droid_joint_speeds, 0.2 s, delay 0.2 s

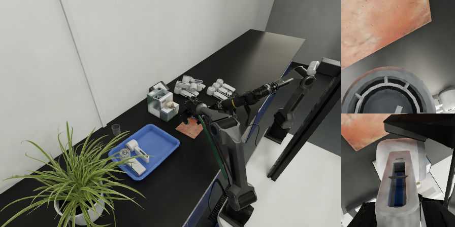R joints 45 89 -51 -66 23 -65, 344 -66 174, 77 23 -59, 5 90 43, 20. L joints -28 126 -101 -37 48 -77, 426 -42 107, 20 -59 -78, 88 -25 41, 96. Camera 0 741 842, 48 -60 -64, -78 -62 0

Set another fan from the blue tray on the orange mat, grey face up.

[0.01, 0.01, 0.00, -0.02, 0.00, 0.03, 1.00, 0.00, 0.00, 0.00, 0.00, 0.00, 0.00, 0.00]
